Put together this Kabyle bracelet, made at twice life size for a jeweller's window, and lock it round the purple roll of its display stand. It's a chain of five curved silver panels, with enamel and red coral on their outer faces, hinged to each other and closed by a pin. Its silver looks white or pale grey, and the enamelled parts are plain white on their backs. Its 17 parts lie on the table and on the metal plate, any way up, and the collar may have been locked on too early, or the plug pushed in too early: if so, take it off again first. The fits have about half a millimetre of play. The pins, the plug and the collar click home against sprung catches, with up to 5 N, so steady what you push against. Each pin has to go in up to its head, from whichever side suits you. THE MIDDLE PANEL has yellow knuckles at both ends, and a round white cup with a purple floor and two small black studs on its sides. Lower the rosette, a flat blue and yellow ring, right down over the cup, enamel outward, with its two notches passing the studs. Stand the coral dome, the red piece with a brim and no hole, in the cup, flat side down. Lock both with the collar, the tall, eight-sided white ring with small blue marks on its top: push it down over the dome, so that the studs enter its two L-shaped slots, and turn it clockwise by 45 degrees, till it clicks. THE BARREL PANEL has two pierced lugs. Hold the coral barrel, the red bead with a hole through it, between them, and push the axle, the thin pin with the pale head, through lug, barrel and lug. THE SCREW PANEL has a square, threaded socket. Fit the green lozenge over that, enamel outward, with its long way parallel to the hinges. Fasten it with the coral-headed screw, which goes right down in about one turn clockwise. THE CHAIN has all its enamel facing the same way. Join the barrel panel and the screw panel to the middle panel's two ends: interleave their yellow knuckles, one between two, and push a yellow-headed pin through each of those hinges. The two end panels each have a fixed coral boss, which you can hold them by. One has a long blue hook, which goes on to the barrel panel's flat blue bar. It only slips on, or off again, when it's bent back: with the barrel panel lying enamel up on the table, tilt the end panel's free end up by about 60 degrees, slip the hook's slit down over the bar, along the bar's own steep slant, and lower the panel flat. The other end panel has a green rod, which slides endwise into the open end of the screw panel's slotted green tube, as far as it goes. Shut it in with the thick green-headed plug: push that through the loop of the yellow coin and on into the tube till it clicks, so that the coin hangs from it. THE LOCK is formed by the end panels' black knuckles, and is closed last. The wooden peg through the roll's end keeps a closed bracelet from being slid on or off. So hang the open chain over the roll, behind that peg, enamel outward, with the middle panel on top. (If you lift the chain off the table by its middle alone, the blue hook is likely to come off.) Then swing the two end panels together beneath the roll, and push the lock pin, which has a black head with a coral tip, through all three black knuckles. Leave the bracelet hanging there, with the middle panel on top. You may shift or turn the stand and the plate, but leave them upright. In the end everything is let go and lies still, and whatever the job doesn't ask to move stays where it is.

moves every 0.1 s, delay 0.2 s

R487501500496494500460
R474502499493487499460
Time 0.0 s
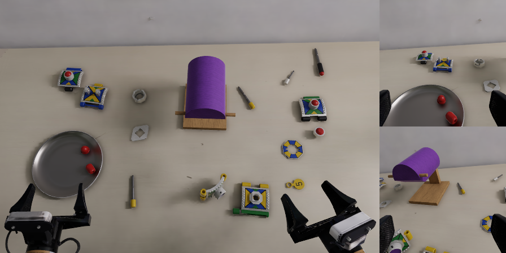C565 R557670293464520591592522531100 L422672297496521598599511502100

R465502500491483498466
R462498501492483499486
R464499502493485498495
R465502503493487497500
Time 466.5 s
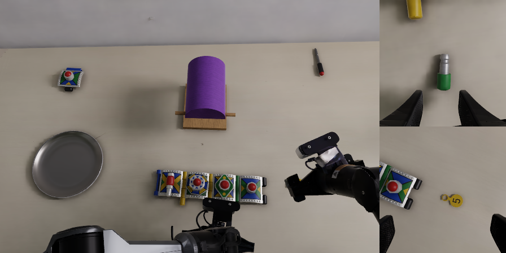C565 R562677304487593535594500535099 L511714272501599515598502482036

L502508503
L501505503
L501504503
L500504502499498499464
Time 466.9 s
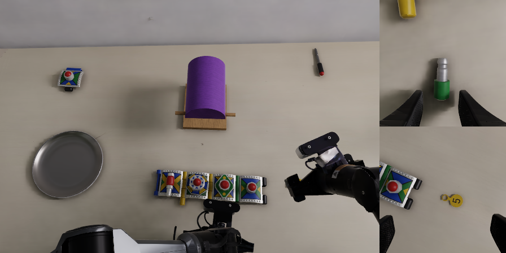C565 R562677304487593535594500535099 L511716272502599515598501481036

L500504502499498499464
L501504502499498500478
L500503501499499500486
L500503500499499500486
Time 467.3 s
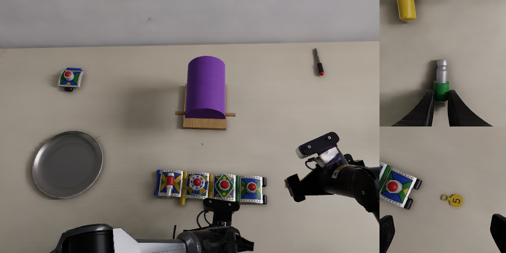C565 R562677304487593535594500535099 L512716273502599515598500482014

L500503500499499500486
L499491499
L499480499
L499470499
L502460499
L504466500
L504477500
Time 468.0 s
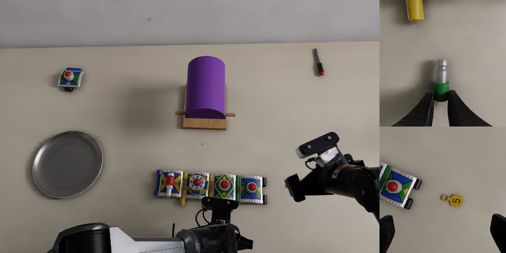C565 R562677304487593535594500535099 L511712273501599514599502484014

L503486499
L504488499
L504488499
L504490499
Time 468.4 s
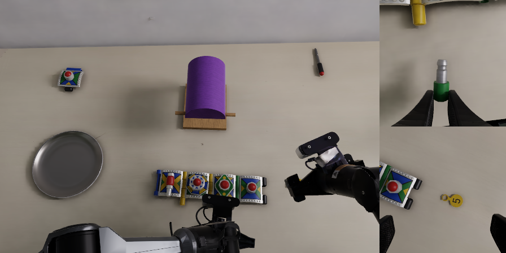C565 R562677304487593535594500535099 L511709273501599514599502484014

L502494499
L501497499
hold
hold
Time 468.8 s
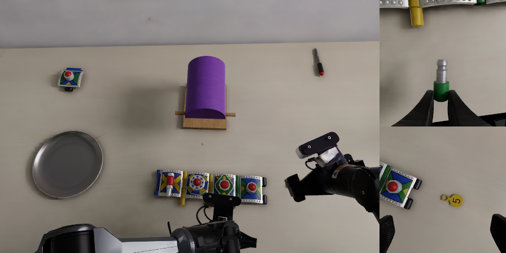C565 R562677304487593535594500535099 L512706273502599514599500484014

hold
R501504502498507502460
R502508503495514504460
R503511505493520505467
R504513505491522505487
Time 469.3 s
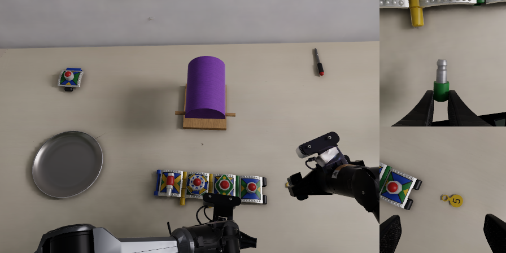C565 R562677304487593535595502530065 L512706273502599514599500484014

R504514505491522504500
R504514505491522504500
R504513505492522504500
R504514505492522503500
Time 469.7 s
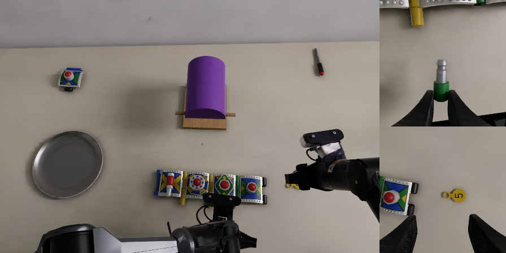C565 R563682306490596528599509506052 L512706273502599514599500484014

R504514504492523503500
R505514503492523503500
R504514503493523503500
R504515503493522502500
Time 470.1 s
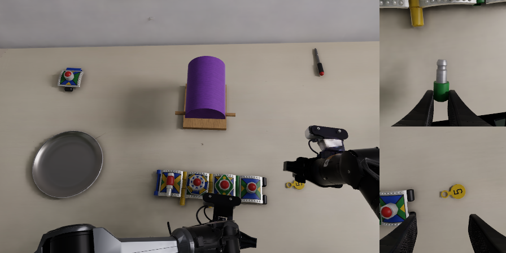C565 R565687307493597521597512480052 L512706273502599514599500484014

R504515503493522502500
R505515503492523501500
R505515502492523501500
R505516501492523501500
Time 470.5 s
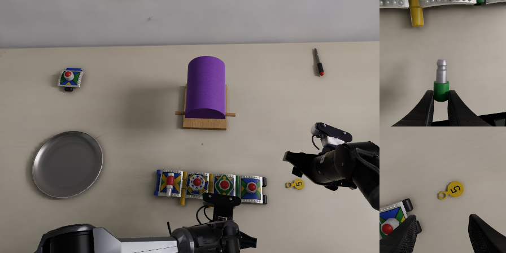C565 R566691308495599515589511456052 L512706273502599514599500484014

R505516500493523500500
R504516500493523500500
R504515500494522500500
R504513500494519499500
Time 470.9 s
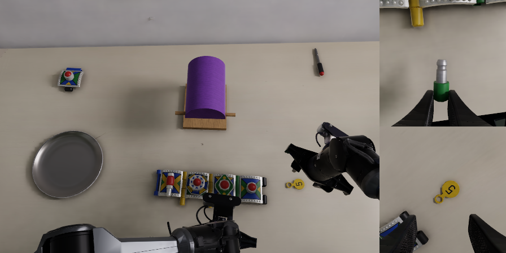C565 R567696309497600508575508434052 L512706273502599514599500484014

R504511500495516499500
R503510499495514499500
R503510499495514499500
R503510498495514499500
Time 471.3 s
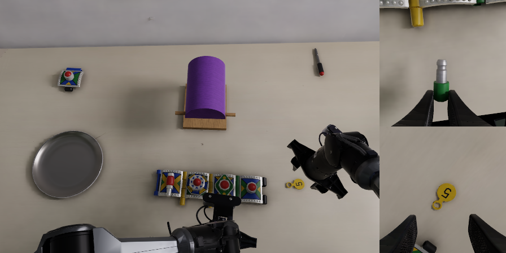C565 R568700309499600504560504420052 L512706273502599514599500484014

R503509498496511499500
R502506498497507499500
R502504498498503499500
R501502498
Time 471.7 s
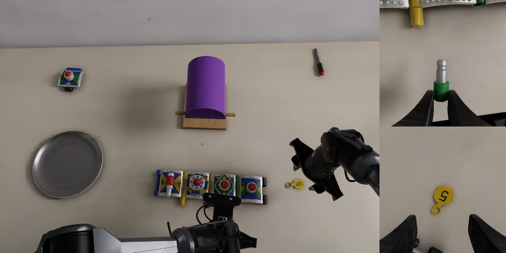C565 R569702309500600500550500413052 L512706273502599514599500484014

R501502498
R501502498
R501502498
R501501498
hold
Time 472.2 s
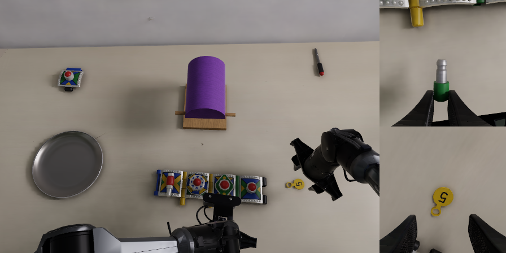C565 R569702309500600500549500413052 L512706273502599514599500484014

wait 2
R500515500
R500530500
R500528500
R501529498
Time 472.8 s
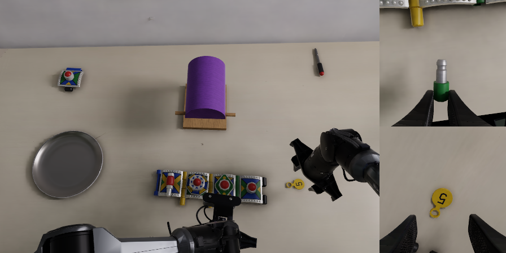C565 R569706309501600499549499413052 L512706273502599514599500484014

R501531498500499500500
R501529497
R501523497
R501512496
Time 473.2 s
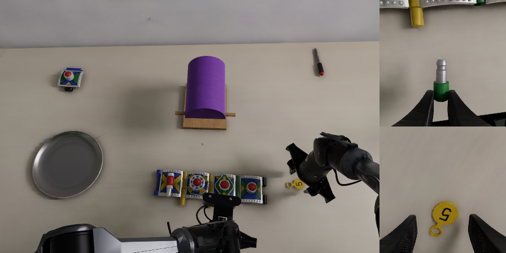C565 R569715310501600499550499413052 L512706273502599514599500484014

R501506496
R501503495
R501503495
R501503494499500500460
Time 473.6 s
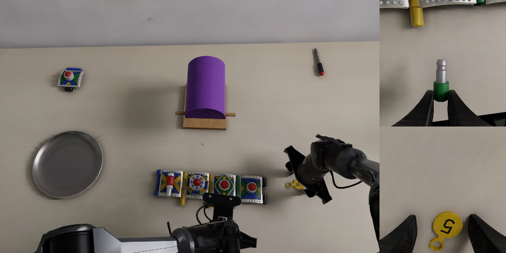C565 R569718310501600500550500413052 L512706273502599514599500484014

R501503494499500500460
R500502495499500500462
R500502495499500500472
R500502495499500500472
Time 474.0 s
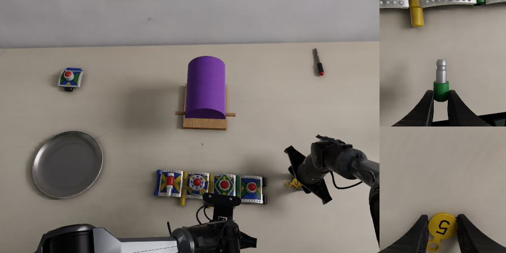C565 R569718310501600500550500413029 L512706273502599514599500484014

R500502495499500500472
R500491495
R501480495
R500470497
R500464498
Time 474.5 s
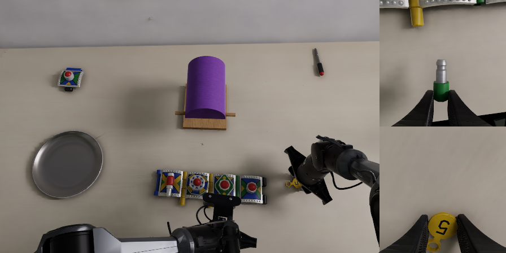C565 R569716309501600500550500413029 L512706273502599514599500484014

R499472502
R499483503
R498491503
R498493504
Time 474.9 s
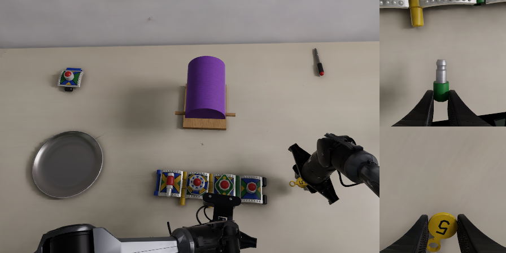C565 R570709308501600499549498413029 L512706273502599514599500484014

R498493505
R498493505
R498495504
R499497502
